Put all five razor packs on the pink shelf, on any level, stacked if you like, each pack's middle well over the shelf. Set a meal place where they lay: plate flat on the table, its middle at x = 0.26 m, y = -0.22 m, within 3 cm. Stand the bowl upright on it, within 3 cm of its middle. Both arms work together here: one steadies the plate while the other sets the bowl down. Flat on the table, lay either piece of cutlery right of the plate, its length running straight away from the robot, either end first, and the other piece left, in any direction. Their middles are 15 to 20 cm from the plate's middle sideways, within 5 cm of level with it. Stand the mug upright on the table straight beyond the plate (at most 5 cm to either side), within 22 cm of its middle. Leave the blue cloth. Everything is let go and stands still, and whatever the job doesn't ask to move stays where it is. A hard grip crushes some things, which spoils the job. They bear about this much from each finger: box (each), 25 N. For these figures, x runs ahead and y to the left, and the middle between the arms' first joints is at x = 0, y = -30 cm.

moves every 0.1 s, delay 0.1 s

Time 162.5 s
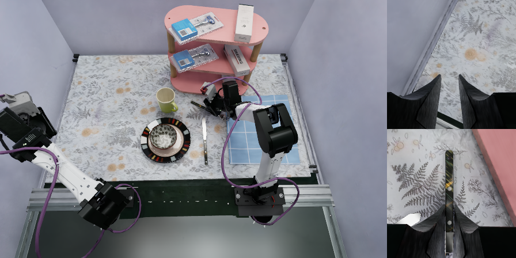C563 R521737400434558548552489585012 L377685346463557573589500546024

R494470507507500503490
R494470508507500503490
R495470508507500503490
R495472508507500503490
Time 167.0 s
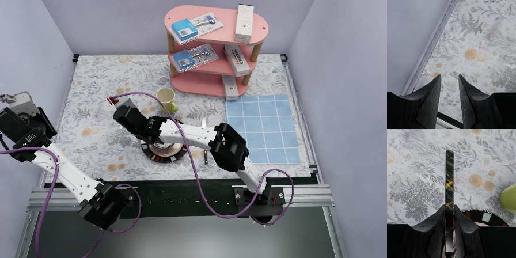C563 R441711368453551572578487561011 L377685346463557573589500546024

R477556491501514497490
R484549495502512498490
R487541497502510498490
R496531500503508499490
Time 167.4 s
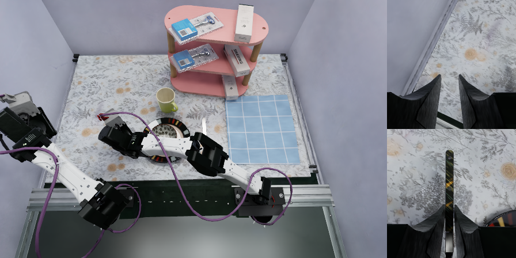C563 R430730363460553575583486554011 L377685346463557573589500546024

R501522503503507499490
R507516505503506499490
R508513506503505499490
R507511504502503498490
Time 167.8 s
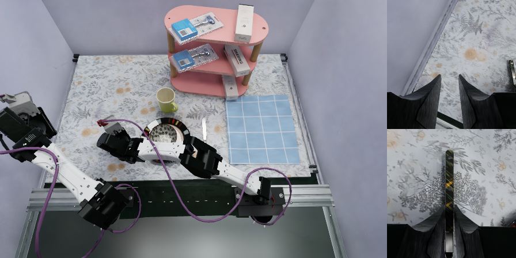C563 R428737362462552576584486552011 L377685346463557573589500546024

R507511503501502497490
R507510502500501497490
R507510501499501497490
R507509502499501497490
R507509501499501497490
R507509501500501497490
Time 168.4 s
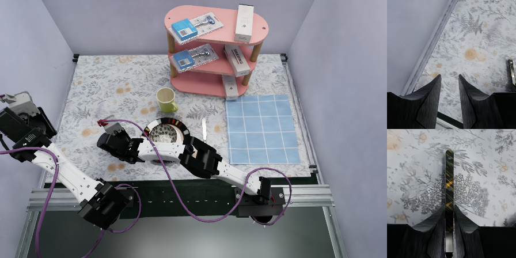C563 R427738362461552576584487552011 L377685346463557573589500546024

R507509501500501497490
R507509501500501497490
R507509501500501497490
R505507500
R503504501
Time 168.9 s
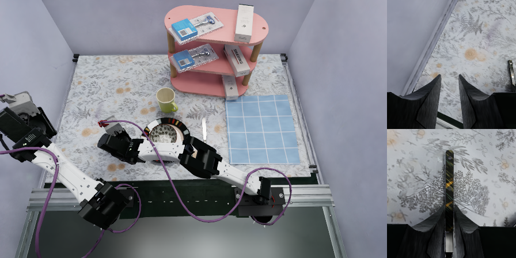C563 R428739362461552576584487552011 L377685346463557573589500546024

R503503501
R503502501
R503503500
R503503500
R503503500
